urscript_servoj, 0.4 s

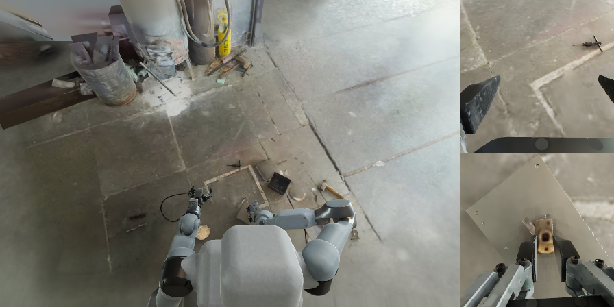R joints -16 50 -81 106 99 -16 53, 260 -90 83, 21 10 -97, 44 -90 0, 19. L joints 93 -71 -26 -115 -17 29 -4, 409 216 221, 78 -11 -61, -14 -99 1, 101. Camera 60 58 1499, 41 -1 -91, -1 -100 0
servoj([-0.2777, 0.8785, -1.4175, 1.8517, 1.7225, -0.2734, 0.9230]) # right
rq_move(206) # right
servoj([1.6254, -1.2317, -0.4572, -2.0062, -0.2951, 0.5056, -0.0763]) # left
rq_move(0) # left

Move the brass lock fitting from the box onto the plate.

servoj([-0.2875, 0.8884, -1.4175, 1.8369, 1.7185, -0.2631, 0.9212]) # right
rq_move(165) # right
